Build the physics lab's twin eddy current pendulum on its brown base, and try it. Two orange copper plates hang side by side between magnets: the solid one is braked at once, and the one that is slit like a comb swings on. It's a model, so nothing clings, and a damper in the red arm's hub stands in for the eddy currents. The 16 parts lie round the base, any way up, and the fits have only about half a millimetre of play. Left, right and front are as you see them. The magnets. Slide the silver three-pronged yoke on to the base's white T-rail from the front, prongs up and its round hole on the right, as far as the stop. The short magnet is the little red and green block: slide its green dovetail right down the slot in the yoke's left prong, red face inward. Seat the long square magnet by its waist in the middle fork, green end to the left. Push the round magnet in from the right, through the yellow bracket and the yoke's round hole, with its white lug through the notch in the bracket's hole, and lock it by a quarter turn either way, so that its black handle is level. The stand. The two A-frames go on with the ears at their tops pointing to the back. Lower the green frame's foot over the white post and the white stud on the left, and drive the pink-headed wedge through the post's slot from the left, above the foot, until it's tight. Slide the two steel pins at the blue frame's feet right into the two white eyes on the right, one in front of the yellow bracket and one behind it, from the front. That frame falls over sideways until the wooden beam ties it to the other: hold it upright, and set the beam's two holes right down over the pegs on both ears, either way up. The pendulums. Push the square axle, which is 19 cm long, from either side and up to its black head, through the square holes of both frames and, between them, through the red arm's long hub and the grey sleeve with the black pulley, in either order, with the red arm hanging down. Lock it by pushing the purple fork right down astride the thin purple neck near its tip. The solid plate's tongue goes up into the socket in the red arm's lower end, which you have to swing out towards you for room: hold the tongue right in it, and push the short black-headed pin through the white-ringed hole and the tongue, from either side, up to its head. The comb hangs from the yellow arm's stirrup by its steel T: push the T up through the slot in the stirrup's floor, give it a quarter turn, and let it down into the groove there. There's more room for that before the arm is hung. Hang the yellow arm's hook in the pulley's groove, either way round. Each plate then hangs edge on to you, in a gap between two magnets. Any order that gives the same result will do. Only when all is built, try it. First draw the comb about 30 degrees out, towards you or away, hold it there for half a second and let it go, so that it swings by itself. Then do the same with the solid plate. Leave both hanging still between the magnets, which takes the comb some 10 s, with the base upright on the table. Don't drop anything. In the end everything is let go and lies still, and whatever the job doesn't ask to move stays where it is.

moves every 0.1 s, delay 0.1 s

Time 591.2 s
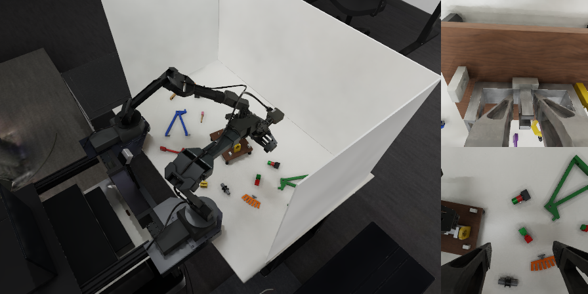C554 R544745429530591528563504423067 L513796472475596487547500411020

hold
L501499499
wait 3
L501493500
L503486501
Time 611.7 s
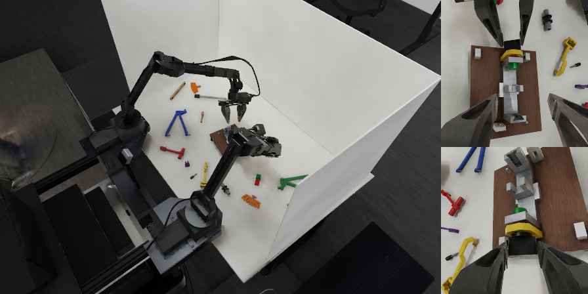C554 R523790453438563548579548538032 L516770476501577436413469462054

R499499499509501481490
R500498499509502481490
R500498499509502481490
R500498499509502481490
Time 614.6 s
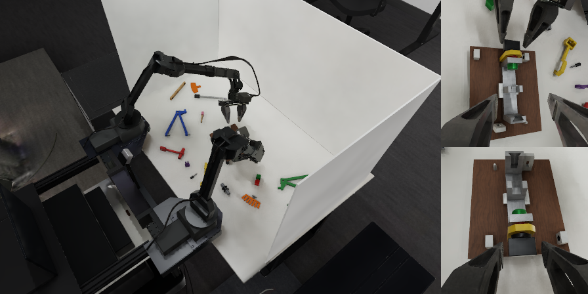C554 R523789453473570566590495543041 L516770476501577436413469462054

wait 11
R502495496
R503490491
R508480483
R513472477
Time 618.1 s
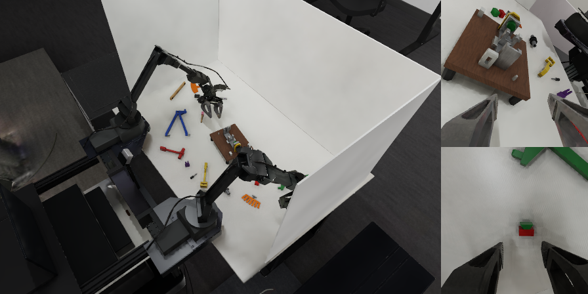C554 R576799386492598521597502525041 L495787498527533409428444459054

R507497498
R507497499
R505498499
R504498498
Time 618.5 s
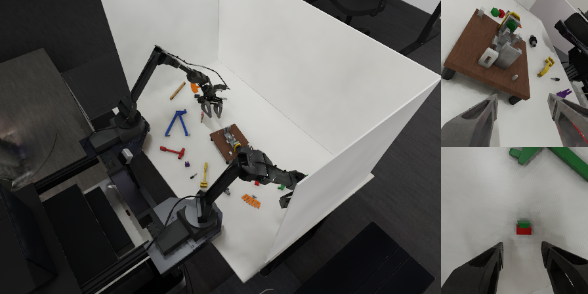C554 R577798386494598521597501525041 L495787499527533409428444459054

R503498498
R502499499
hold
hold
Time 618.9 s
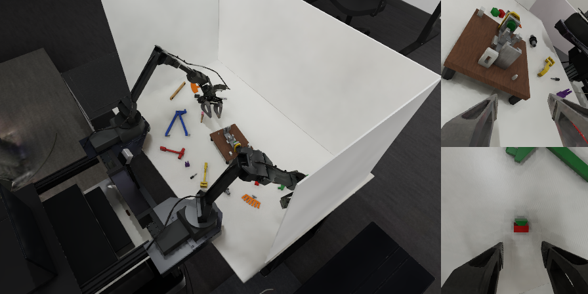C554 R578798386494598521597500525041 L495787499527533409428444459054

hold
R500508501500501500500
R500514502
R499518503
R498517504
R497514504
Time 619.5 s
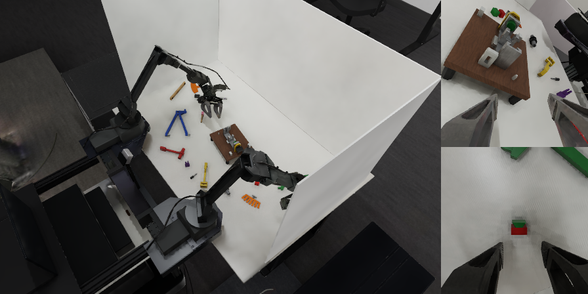C554 R579802386495598520597500523041 L495787499527533409428444459054

R497512504500500501500
R497511504
R497510505
R497510506
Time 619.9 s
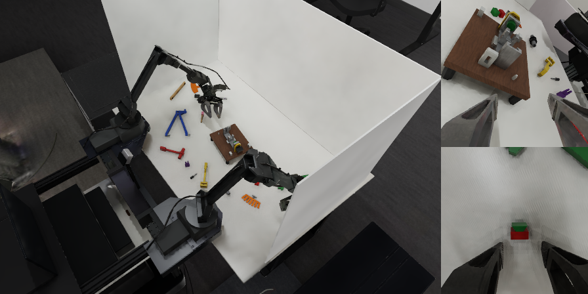C554 R579806386495598520598500522041 L495787499527533409428444459054

R497510506
R497507505
R497504505
R497502505
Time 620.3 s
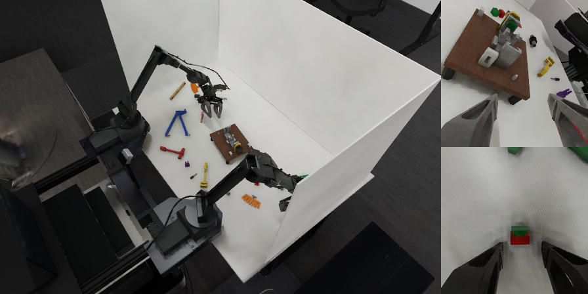C554 R579808386495598520598500521041 L495787499527533409428444459054

R497501505
R497501505
R497502504
R497501503
R498501502
R498501501
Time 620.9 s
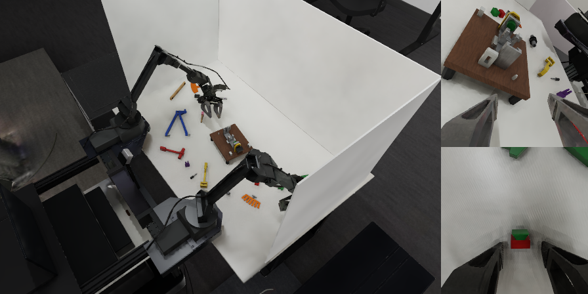C554 R579808387495598521597500523041 L495787499527533409428444459054

hold
hold
R498501500
R498501499
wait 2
R500500500500501500460
R500500500500501500460
R500500500500501500472
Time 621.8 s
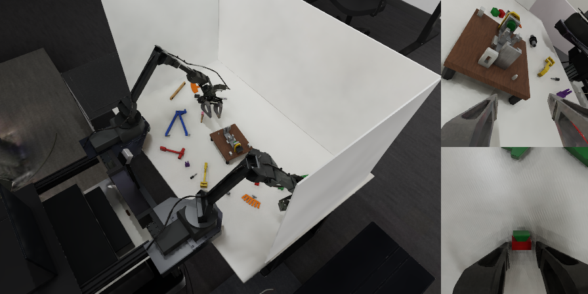C554 R578808387495598521597500523018 L495787499527533409428444459054

R500500500500500500491
hold
hold
hold
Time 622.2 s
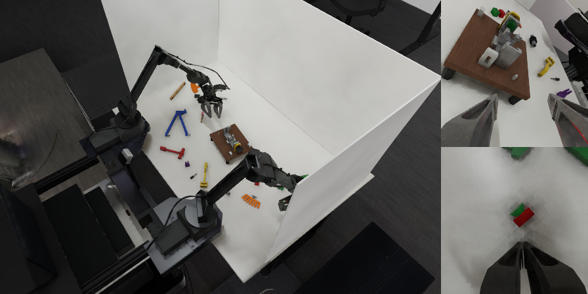C554 R578808387495598521597501523000 L495787499527533409428444459054

R500494500
R500487500
R501475500
R502464500
R503471500
R503483500
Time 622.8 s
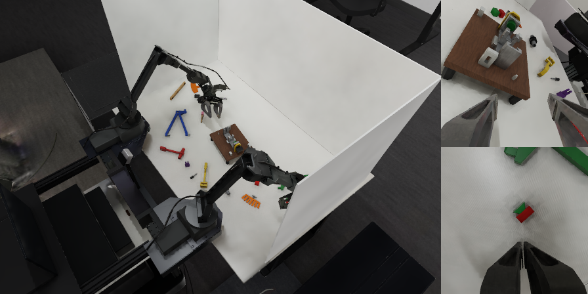C554 R578802387493598521597502522000 L495787499527533409428444459054

R503492500
R504493500
R504494500
R504493500
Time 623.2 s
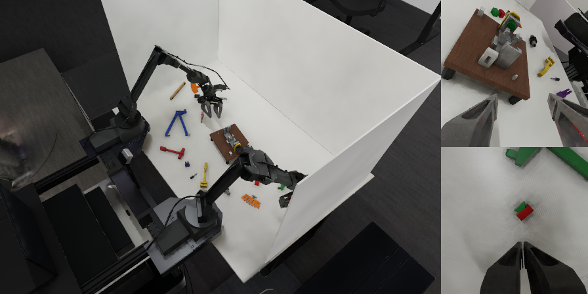C554 R577801387493598520597502523000 L495787499527533409428444459054

R503495500
R503496500
R502498500
hold
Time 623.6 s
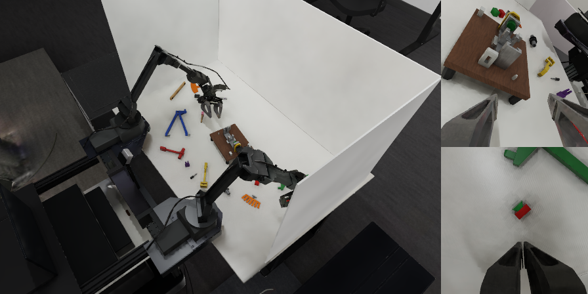C554 R578799387494598520597501523000 L495787499527533409428444459054

hold
R501500503501495500538
R501500505501490501538
R500500509502482501528
R499503512502477502509
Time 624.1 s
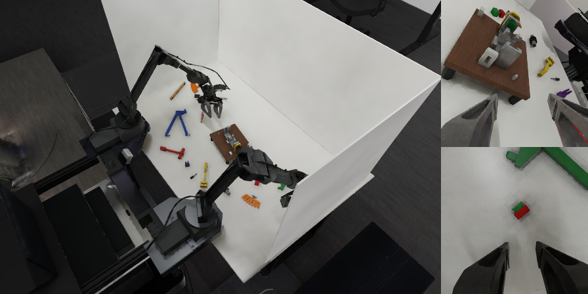C554 R579798388493598521595500530032 L495787499527533409428444459054

R498506512502471503500
R498507511501468503500
R498507510502469504500
R499507509502472504500
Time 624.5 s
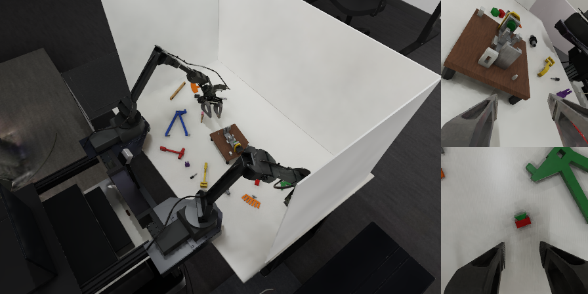C554 R579798392485597520579500561037 L495787499527533409428444459054

R499508508502478504500
R500507507502482504500
R499506505501490503500
R498505502500495502500
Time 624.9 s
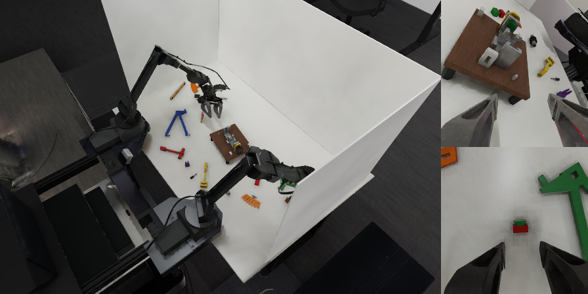C554 R580799394477596517561500579037 L495787499527533409428444459054

R498505501
R498505501
R498505501
R498505501
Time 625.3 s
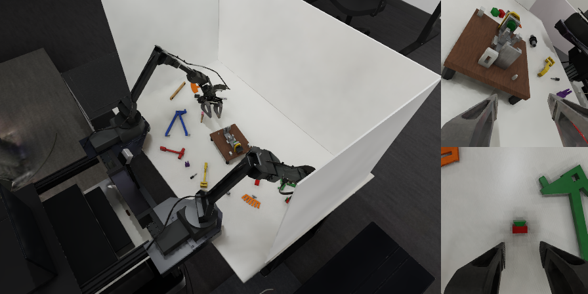C554 R580799394477596517560500580037 L495787499527533409428444459054

R499503500
R499502500
R499502500
hold
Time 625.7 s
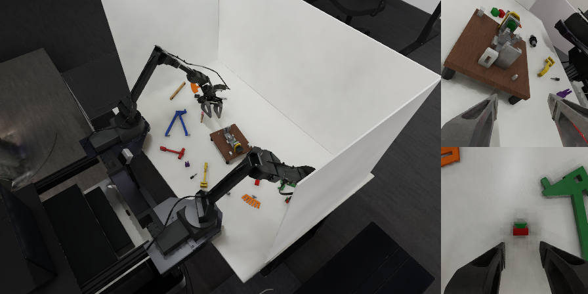C554 R579800395476596517559501581037 L495787499527533409428444459054

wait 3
R498506501
R497510502
R496513502
R494512502
R493511501
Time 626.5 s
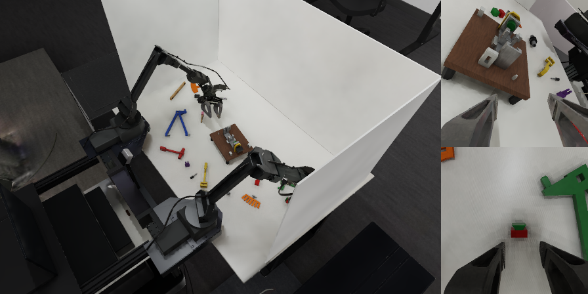C554 R579803395477596516558500581037 L495787499527533409428444459054

R494508501
R494508501
R494509501
R493510501
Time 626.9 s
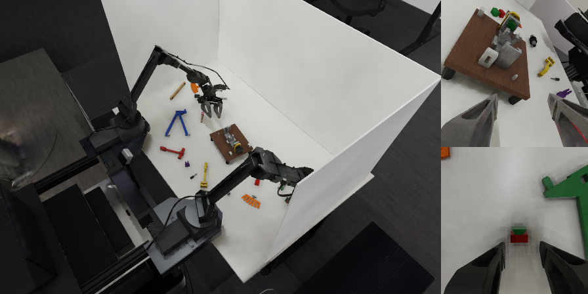C554 R579805396477596516558500581037 L495787499527533409428444459054

R494507500
R495504500
R496502500
R496502500
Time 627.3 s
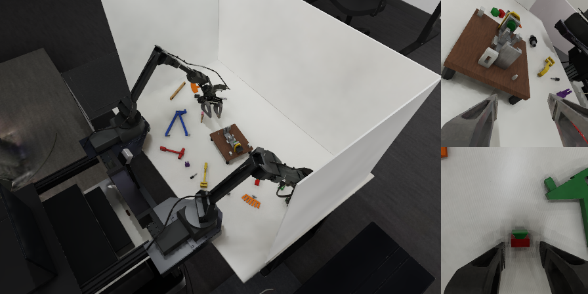C554 R578807396476596516558500581037 L495787499527533409428444459054

R496502500
R496502500
R498501500
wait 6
R500500500500500500463
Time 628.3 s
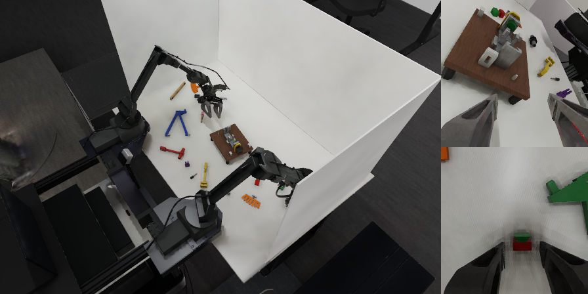C554 R577807396476596517559501581037 L495787499527533409428444459054

R499500500500500500463
R500500500500500500476
R500500500500500500481
R500500500500500500481
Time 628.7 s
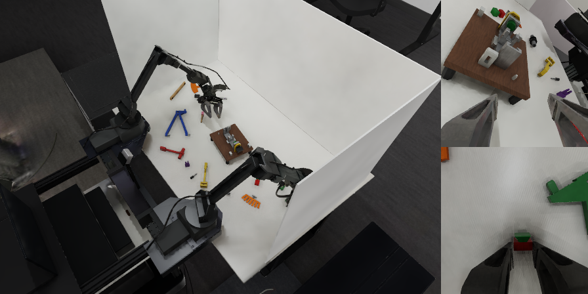C554 R577807396476596517559501581019 L495787499527533409428444459054

R500500500500500500481
R500493500
R500488500
R500475500
R502464500
R502471500
R503482500
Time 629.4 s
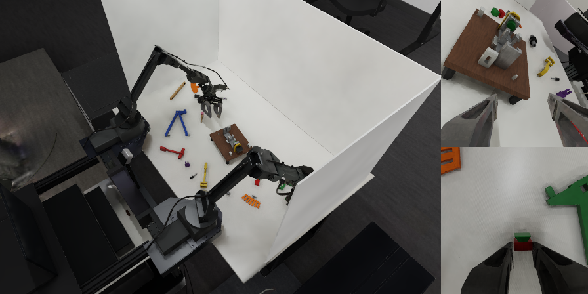C554 R576802396474595516558502581019 L495787499527533409428444459054

R503491500
R503493500
R503493500
R504493500
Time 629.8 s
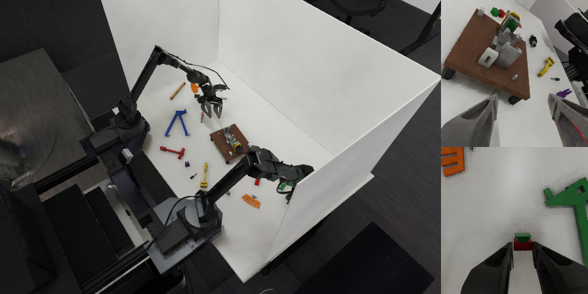C554 R576800396474595516558502581019 L495787499527533409428444459054

R503495500
R502496500
R502498500
R502498500
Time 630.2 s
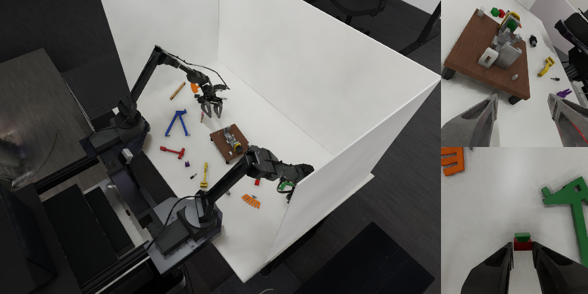C554 R577799396475595516558501581019 L495787499527533409428444459054

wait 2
R495497511
R490495522500502500490
R483492533500502501490
R478491537499503501490
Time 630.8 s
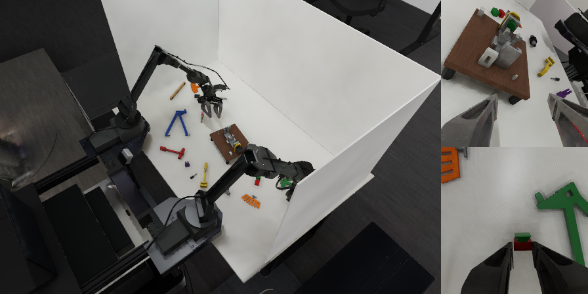C554 R575797400476596516560501580019 L495787499527533409428444459054

R476492537499503502490
R475491536499503502490
R475491534499504502490
R474490533499504501490
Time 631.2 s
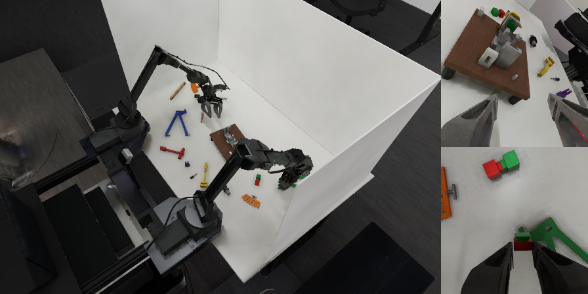C554 R568793413475596516563503577019 L495787499527533409428444459054

R481493524
R480493524499502501490
R479492526498504501490
R474491532498504501490
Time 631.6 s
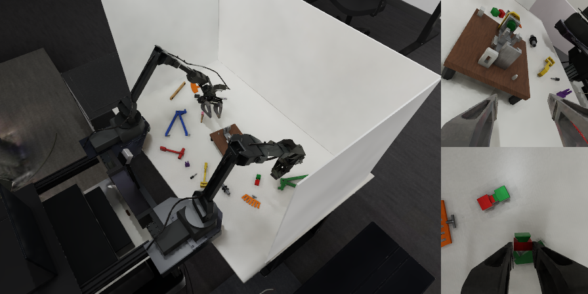C554 R562789422476596515567505574019 L495787499527533409428444459054

R479494525
R479494523500502500490
R478493525499504500490
R474490531499505500490
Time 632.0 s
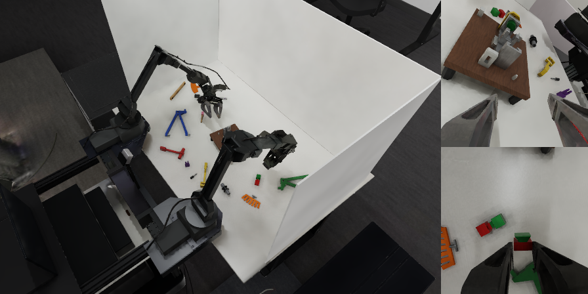C554 R555786431477596515570506571019 L495787499527533409428444459054

R479493525
R480493524501503499490
R480493527501504499490
R475492532501505499490
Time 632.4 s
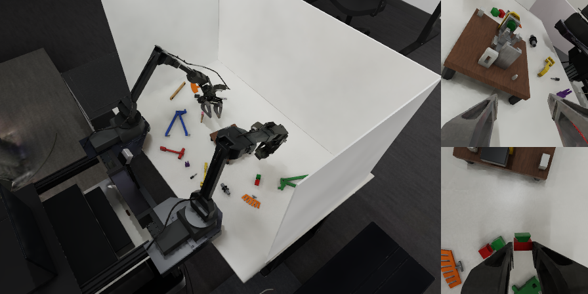C554 R547783440478596515574506567019 L495787499527533409428444459054

R479495525
R480494526502503499490
R480493528503505499490
R475492534503505498490
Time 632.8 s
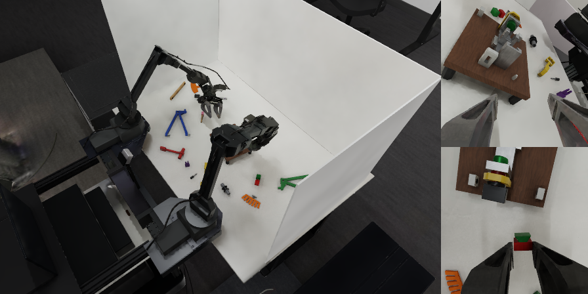C554 R539781449480597516577506563019 L495787499527533409428444459054

R480494527503503499490
R479495526503503499490
R478495528503505499490
R473495532503505499490
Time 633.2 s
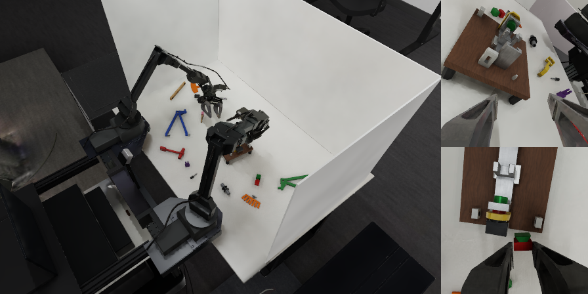C554 R532779457482597519581504559019 L495787499527533409428444459054

R478496527503503499490
R478499525502503500490
R478501527502505500490
R473502530502504500490
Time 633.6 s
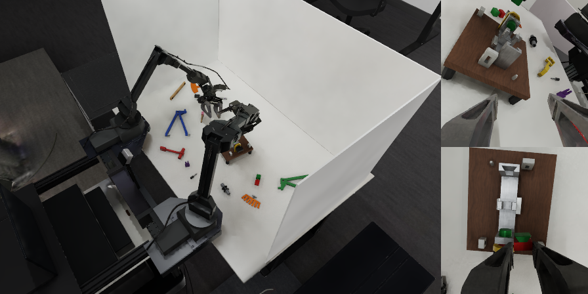C554 R523777466484596522584502554019 L495787499527533409428444459054

R477505524502503500490
R481507520
R486508518501503500490
R487509517
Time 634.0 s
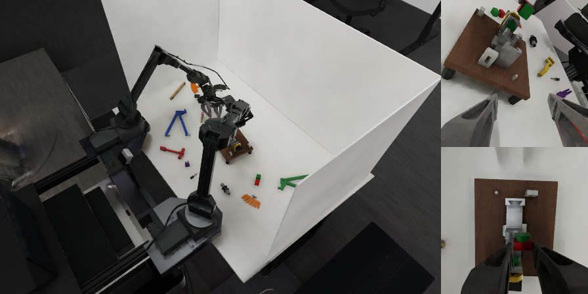C554 R515777473485596525586501551019 L495787499527533409428444459054

R488509514500502500490
R491508513
R493507510
R495508508500501500490
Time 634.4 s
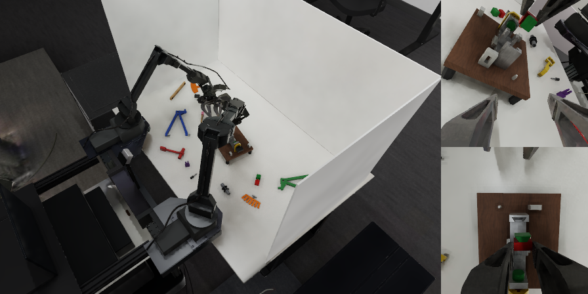C554 R511778477485596525587501549019 L495787499527533409428444459054

R497511507
R497513506
R498513506
R498510506
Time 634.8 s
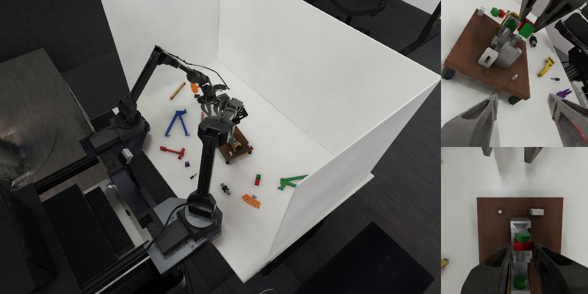C554 R510780478485596525588501548019 L495787499527533409428444459054

R498508505
R499506504
R499505503
R499505503
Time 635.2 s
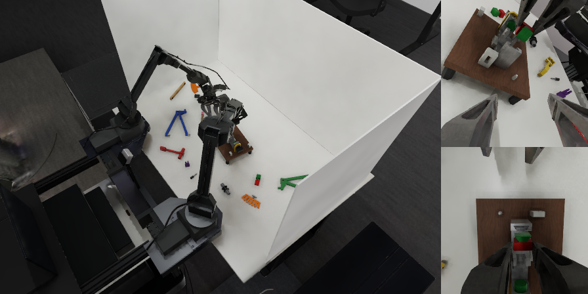C554 R510781479485596525588501548019 L495787499527533409428444459054

R499505503
R499503503
R499502502
hold
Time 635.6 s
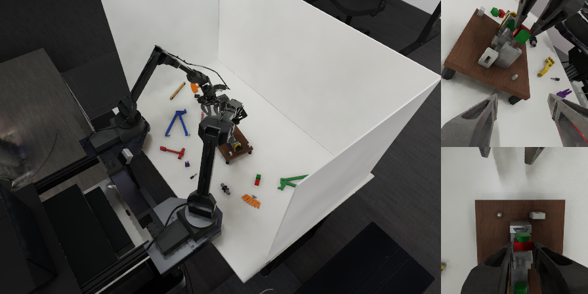C554 R510782479485596525588501548019 L495787499527533409428444459054

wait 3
R500502500
R500504500499501500490
R500506499
R499506500499502500490
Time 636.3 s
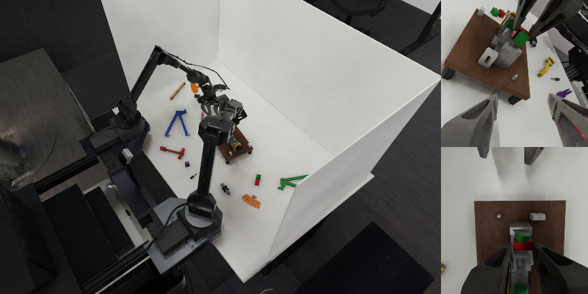C554 R509783480485596525588501547019 L495787499527533409428444459054

R499504500
R499503499
hold
R500501498
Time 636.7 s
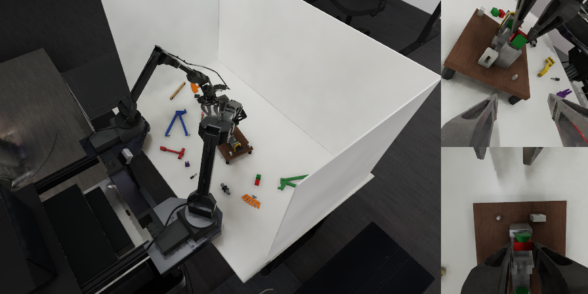C554 R509784480486596525589501546019 L495787499527533409428444459054

R500501498
R500501498
R500501498
R500501498
R500501498
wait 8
R500499500500500499490
R500500500
R500501500
R499502500
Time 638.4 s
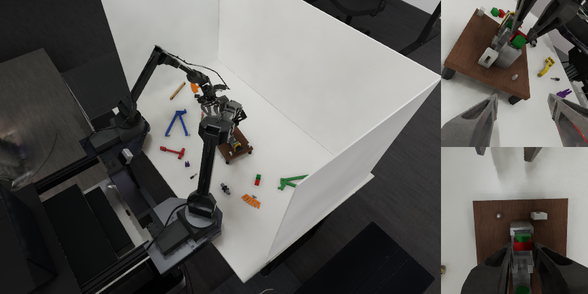C554 R509785479486596524589501546019 L495787499527533409428444459054

R500503500
R500504500
R500504499
R500504499
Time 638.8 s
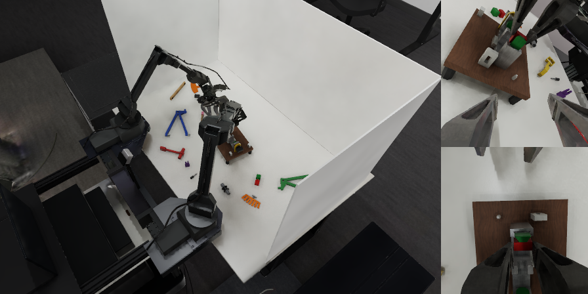C554 R509785480487596525589500546019 L495787499527533409428444459054

R500504500
R500504499
R500504499
R500503499
R500503499
